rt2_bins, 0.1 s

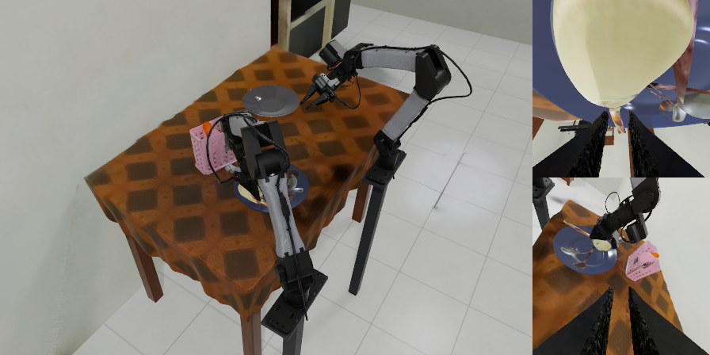R 276 -204 220, 38 80 -46, 85 -10 52, 23. L 263 80 50, -45 8 -89, -22 -97 3, 29. Camera -258 837 983, 40 -61 -68, -84 -55 0

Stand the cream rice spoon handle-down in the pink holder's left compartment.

0 128 128 128 128 128 128 189 128 128 126 129 129 128 172
